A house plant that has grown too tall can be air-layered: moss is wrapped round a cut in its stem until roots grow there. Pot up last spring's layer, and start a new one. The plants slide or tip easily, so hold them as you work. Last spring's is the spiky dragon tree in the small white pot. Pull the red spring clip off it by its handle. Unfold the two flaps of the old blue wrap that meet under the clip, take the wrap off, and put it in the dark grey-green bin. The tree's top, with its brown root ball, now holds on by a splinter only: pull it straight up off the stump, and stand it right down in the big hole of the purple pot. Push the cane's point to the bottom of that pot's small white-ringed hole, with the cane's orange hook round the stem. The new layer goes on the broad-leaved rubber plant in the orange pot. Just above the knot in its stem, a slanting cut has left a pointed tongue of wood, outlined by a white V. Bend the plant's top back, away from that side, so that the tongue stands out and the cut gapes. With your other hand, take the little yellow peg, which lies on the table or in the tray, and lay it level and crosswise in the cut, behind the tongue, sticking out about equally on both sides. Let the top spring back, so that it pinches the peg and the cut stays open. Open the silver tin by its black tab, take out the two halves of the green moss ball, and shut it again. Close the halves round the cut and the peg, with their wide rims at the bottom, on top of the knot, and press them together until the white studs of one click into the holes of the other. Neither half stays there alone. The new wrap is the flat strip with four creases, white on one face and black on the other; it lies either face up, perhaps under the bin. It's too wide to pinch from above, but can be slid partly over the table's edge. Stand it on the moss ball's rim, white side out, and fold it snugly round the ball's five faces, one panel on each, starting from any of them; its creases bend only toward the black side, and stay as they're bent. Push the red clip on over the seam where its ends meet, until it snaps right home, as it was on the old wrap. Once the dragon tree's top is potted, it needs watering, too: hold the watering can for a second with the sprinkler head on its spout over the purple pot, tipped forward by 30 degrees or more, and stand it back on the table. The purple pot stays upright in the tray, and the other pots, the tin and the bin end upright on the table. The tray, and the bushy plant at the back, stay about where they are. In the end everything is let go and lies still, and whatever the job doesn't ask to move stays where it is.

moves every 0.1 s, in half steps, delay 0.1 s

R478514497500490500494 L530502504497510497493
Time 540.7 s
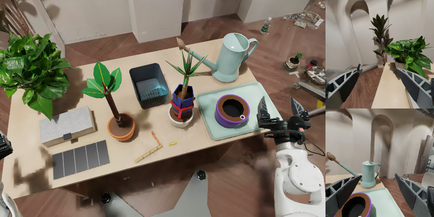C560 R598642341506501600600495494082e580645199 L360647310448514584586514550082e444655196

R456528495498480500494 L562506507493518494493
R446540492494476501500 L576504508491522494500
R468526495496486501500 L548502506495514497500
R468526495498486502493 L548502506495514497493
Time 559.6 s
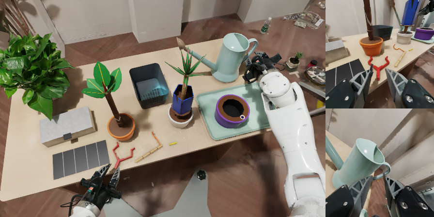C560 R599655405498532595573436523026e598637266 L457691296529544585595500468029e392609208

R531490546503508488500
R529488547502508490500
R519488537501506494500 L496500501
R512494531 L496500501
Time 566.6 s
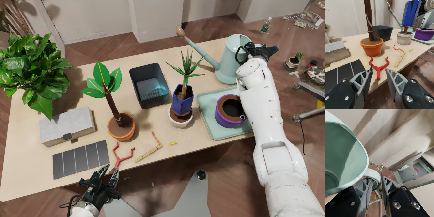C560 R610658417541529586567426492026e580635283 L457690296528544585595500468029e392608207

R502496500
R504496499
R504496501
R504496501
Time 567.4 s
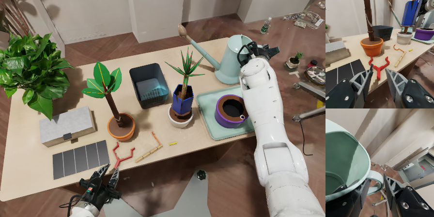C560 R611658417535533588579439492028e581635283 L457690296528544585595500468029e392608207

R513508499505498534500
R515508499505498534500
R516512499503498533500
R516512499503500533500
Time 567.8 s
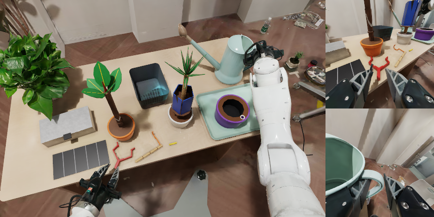C560 R612661417523538590591460493028e582635283 L457690296528544585595500468029e392608207

R512510501505502534500
R509510504505502534500
R505516503503500533500
R503516505505500536500
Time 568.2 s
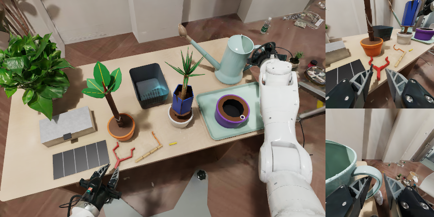C560 R613664417514541590598484493028e583634284 L457690296528544585595500468029e392608207

R503508503504502521472
R506500501501502506472
R502496502500500500485
R502496502500500500487
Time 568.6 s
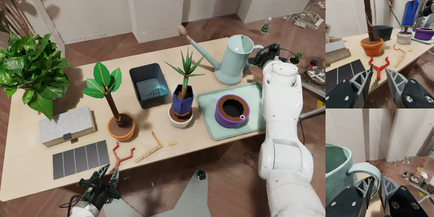C560 R613666418510541591599493492013e582633285 L457690296528544585595500468029e392608207

R502496502500500500487
R502496502500502500487
R505496489500514500490
R507498475500526498490
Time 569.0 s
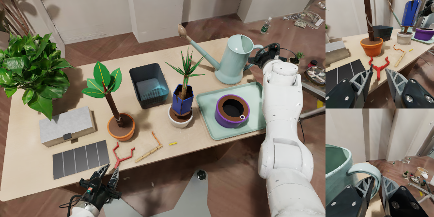C560 R614665417514541590599493488013e581634284 L457690296528544585595500468029e392608207

R501500466502530500490
R497502465502530500490
R497502467502530500490
R497502469500530500490
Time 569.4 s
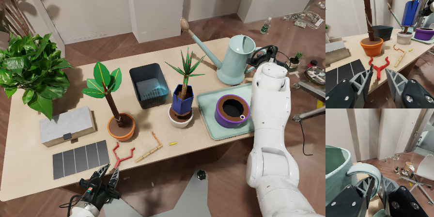C560 R615665410533540585594492467013e574640280 L457690296528544585595500468029e392608207

R497502469500530500490
R494500470500530500490
R492502470500530502490
R492500472500530502490
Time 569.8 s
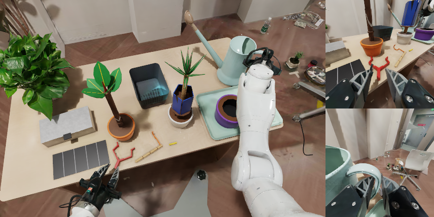C560 R614665404551541576585492448013e564643280 L457690296528544585595500468029e392608207

R489498473500530500490
R487498475502530500490
R483500476502530500490
R482500478500530502490
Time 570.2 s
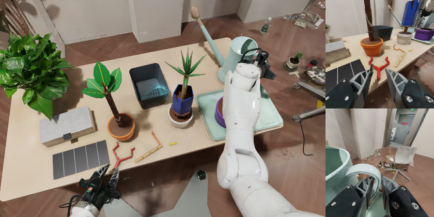C560 R612665399566540564571492430013e555642282 L457690296528544585595500468029e392608207

R480500481500530502490
R479500483500528502490
R484500490500518502490
R487500493500514500490
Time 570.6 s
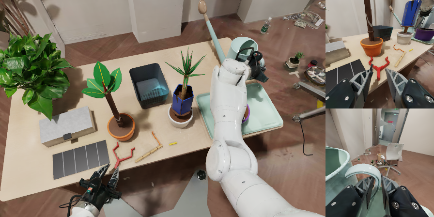C560 R609665395576540550558493419013e549638286 L457690296528544585595500468029e392608207

R490502492500516500490
R488502491500516500490
R488500491500516502490
R488500491498518502490
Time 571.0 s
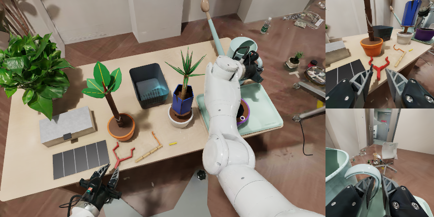C560 R606665393581540542548493413013e547633290 L457690296528544585595500468029e392608207

R489500494498516500490
R495500497500508500490
hold
R504502499
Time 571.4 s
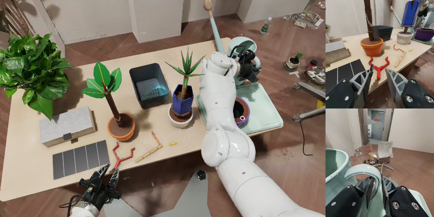C560 R605665393584540536542493410013e546629293 L457690296528544585595500468029e392608207

R504502499
R504502499
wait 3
R500500498498500500514
R500500498498500500513
R500500500500500500510
hold
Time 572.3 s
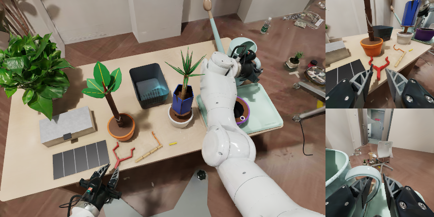C560 R605665392584541536542493409025e546629292 L457690296528544585595500468029e392608207

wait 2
R483492494
R466484486
R463484480502486502500
R473490476503472503500
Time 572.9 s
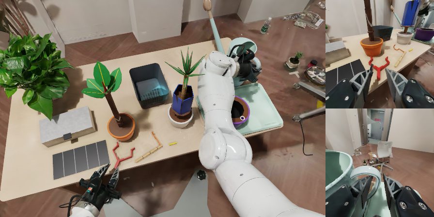C560 R601662391582541539546493411025e543634288 L457690296528544585595500468029e392608207

R489498465503468503500
R494502464503464505500
R495498466503464505500
R495498466503464503500
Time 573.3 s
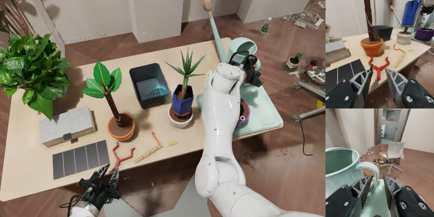C560 R598661386568543560567498426025e543647273 L457690296528544585595500468029e392608207

R492496470502464500500
R492494470502464500500
R483492474502462500500
R483492476500464498500
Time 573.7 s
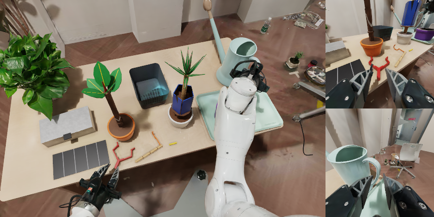C560 R595659382548542577585501447025e551654260 L457690296528544585595500468029e392608207

R476494476500464498505
R472492480500462498505
R470492479498462498505 L520486512
R469492481498462498500 L542470525498498500500
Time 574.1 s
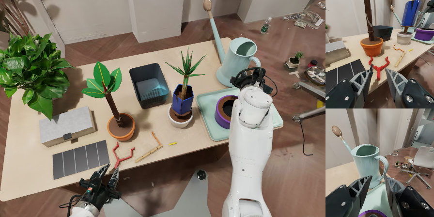C560 R588657378525542587596501472030e563657251 L457691296527545585595501469029e392609208

R469492481500462498507 L558456535498498498500
R471492481501464496506 L558454535
R471492481499464496506 L556456535500500500500
R467492481498462498500e583476475 L556458535498498500500
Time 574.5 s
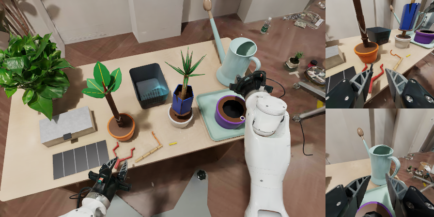C560 R580656375500542591600501500037e577655244 L468683303526547584595501470029e393613212

R469492481500462498500e585470477 L556456535
R469494481499462496500 L556454535500498498500
R465496482499462496500 L556456535
R467494483498464498500 L558456533498500498500
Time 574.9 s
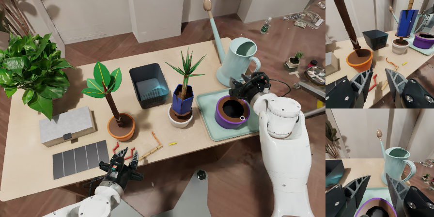C560 R572653372474541587596501528038e591650242 L478676309524548584596501472029e397621218

R465496482498464498500 L556458533498498500505
R463494484500462498500 L556454535500498498505
R459496483498462498500 L558454533
R459498483498464498500 L554456534500498500500
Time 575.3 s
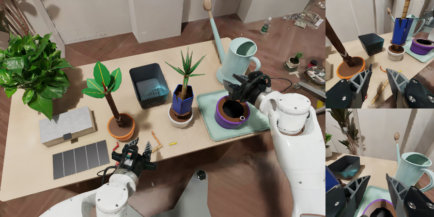C560 R563652368452542577585500553038e601643243 L488668315523550583596500473034e404629228

R454492484500462498500 L554458534
R454492486500462500500e536460530 L554456534498498500500
R452490485500462500500 L552458534
R452492485500462498500 L554456536
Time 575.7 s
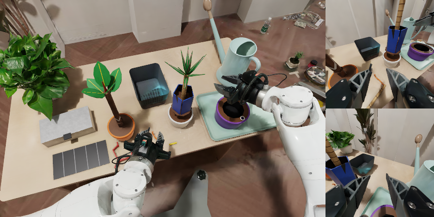C560 R553650364432542561567501574038e607637249 L498661321521552583597500475034e413636238

R450488487500464498500 L552460534498498500500
R452486487500464498500 L552460534
R454486488502466500500 L550460531
R462488494502472500500 L541468527500498500500
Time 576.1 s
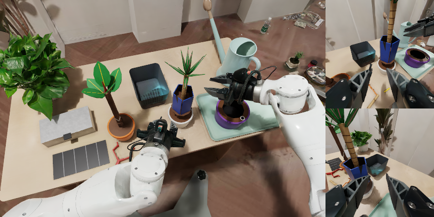C560 R543649360419542541545501589039e609632256 L508654327520553582597500476034e424640248

R468492495500476498500 L534474522
R484492501500488498500 L520482512
R487492501502490500500 L514486511498498500500e527512506
R484496497500488500500 L516486512e532514505
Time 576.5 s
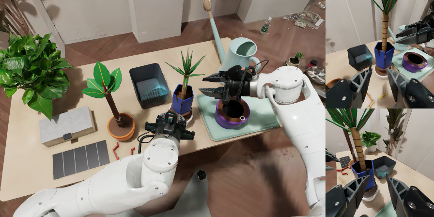C560 R538648359415542531534500594039e608630262 L513650330519554582597501477034e431641253

R482496496500488500500 L520486511
R484494499502490500500 L515490507
R486498499502492500500 L513490507
R486498497500492500500 L513490507
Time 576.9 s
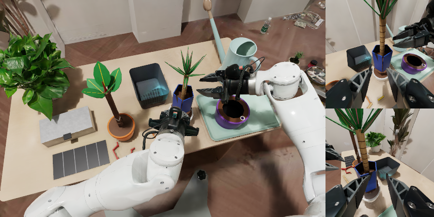C560 R536647358413542524527500596039e607629265 L516648332519554582597500477034e436642255

R486498497500492500500 L512490509
R488496499500492500500 L510490508
R492498500 L507492506
R496498501 L504496501e511506498
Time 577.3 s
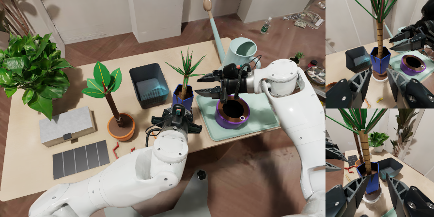C560 R534647357412543520522500598039e606629267 L517647333519554582597500478034e438642256

Le509506496
hold
hold
hold
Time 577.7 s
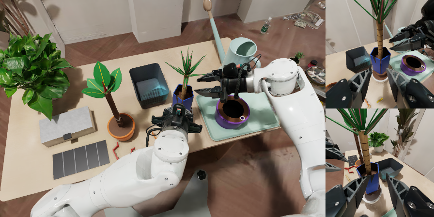C560 R534647357412543520522500598039e605629268 L518647333519554582597500478034e439643256

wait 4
R470498506502496500480 L502500511498498500490
R440496512502494500480 L506498522498496500490
R427494515500492502488 L505498526500494500494
R444500512500494502495 L506498530500494500487
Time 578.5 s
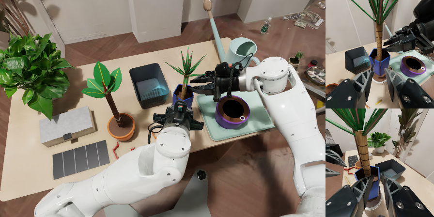C560 R525647359411543517518500598019e601630271 L519647336518555582598500479025e442642257

R459508510 L506498536500492500487
R474516507 L506496538500492500481
R481520504 L506498538500492500487
R491514502500498500484 L503498523
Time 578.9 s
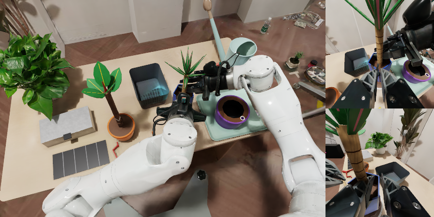C560 R519650360411542516517500599016e597631275 L520646343514555582599499484000e446641260

R496504501500498500484 L500498508
R500500502500500500494
hold
hold
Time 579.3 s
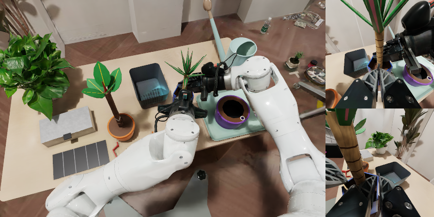C560 R518650360411542515516499599003e596632275 L521646344513555583599499485000e447641261

hold
R502496500
R502490500
R500492500 L501504515
R500492500 L504508528
R500494498 L503512523e510502500
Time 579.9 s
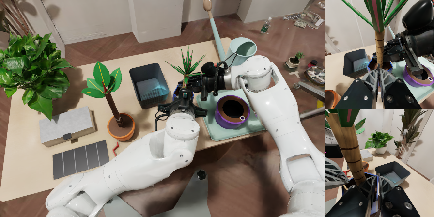C560 R518650361411543516517500599003e596632275 L521647346513555582599499485000e447640262

R498494498 L499514514e507506495
R499494496 L497514503500500500515
R498494498 L498508500500500500515
R498494498 L499506496500500502528
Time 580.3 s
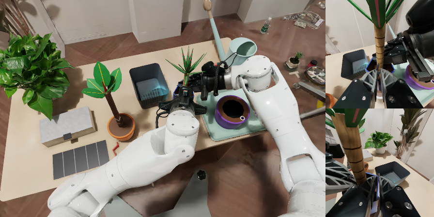C560 R518650361411543515517500599003e596632275 L521648348513555583599499485013e448641262

R498496500 L499504496500500502518
R500496500 L499506494500500500525
R500496500 L501506494498500500517
L499508494498500502525
